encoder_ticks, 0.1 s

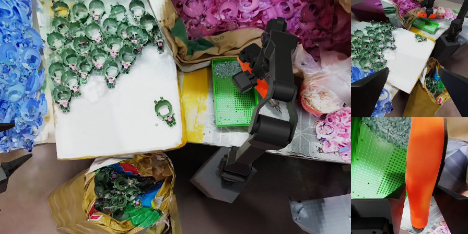R joints -64 100 73 -61 4 -45, 286 -541 75, 1 -8 -100, 35 -93 8, 40. L joints 1 58 70 -50 0 -1, 134 137 292, 36 -69 -63, -88 -47 1, 86. Camera -26 -215 905, 26 -4 -96, -15 -99 0
1318,3180,2876,1354,2096,1540,40,2062,2709,2839,1474,2046,2036,86

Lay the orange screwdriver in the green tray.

1432,3168,2857,1346,2101,1667,0,2062,2709,2839,1474,2046,2036,86
